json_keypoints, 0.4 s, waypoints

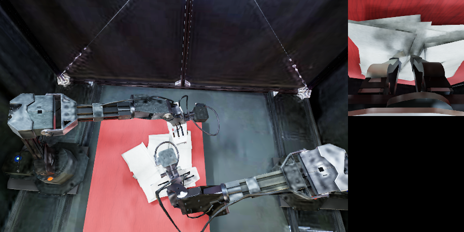R -9 34 115, 50 21 -84, -42 91 -2, 14. L 150 -3 108, 8 -28 -96, 97 24 1, 11. Camera -154 21 848, 45 1 -89, 6 -100 1
{"right": {"points": [-69.0, 8.8, 215.7, -1.8, 19.2, 115.4, -15.8, 49.7, 114.8]}, "left": {"points": [140.6, 31.3, 222.2, 165.0, 1.1, 107.6, 134.5, -6.5, 107.4]}}

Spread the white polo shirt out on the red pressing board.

{"right": {"points": [-70.8, 14.5, 236.2, -4.4, 26.6, 135.9, -16.9, 53.9, 135.4]}, "left": {"points": [140.6, 31.4, 222.9, 159.5, -0.4, 108.3, 140.1, -5.3, 108.2]}}
